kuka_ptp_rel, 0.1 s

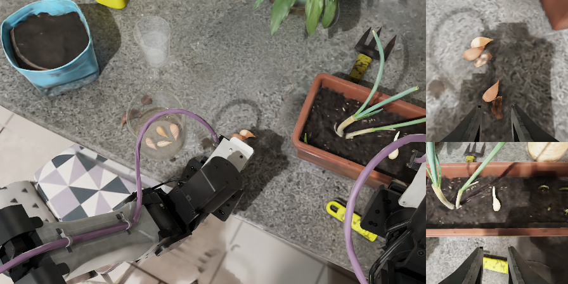R joints -18 47 42 -39 0 0, 253 -309 208, 69 -22 -69, -30 -95 0, 20. L joints -49 103 44 10 -13 -15, 298 -60 48, 59 -34 -73, -50 -87 1, 24. Camera 78 -56 854, 32 3 -95, 10 -99 0

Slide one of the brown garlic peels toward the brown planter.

R: GRIP(20.5)
L: PTP_REL {A1 -0.04, A2 0.88, A3 -0.16, A4 0.91, A5 -0.07, A6 -0.16}
L: GRIP(24.0)
